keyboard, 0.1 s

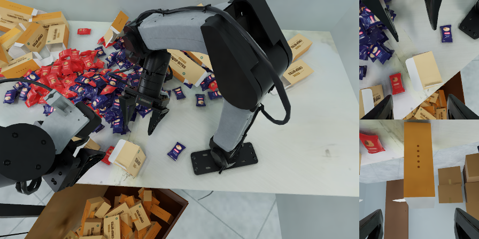R -104 461 206, -31 63 -71, 91 -1 -41, 67. L -173 367 115, 37 83 42, 75 0 -66, 50. Camera 599, 0 90 43, 100 0 0

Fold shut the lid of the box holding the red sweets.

R> r2 w2
